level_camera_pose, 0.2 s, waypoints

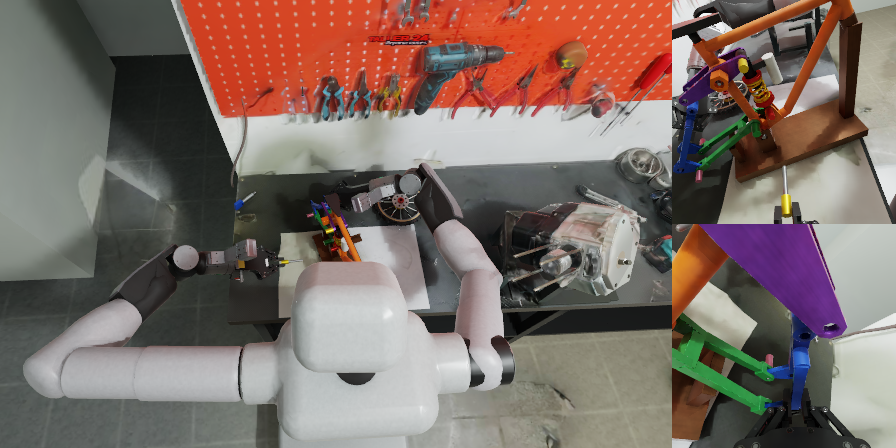R -17 1055 647, -90 43 3, -28 -63 72, 9. L -147 1046 440, 81 54 24, 14 21 -97, 10. Camera 1152, 1 88 47, 100 -1 0
R496764412410543503472437572009 L463761360581554524514521403010

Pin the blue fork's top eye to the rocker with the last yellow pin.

R496764412410543503472437572000 L468753370579551533520530407000
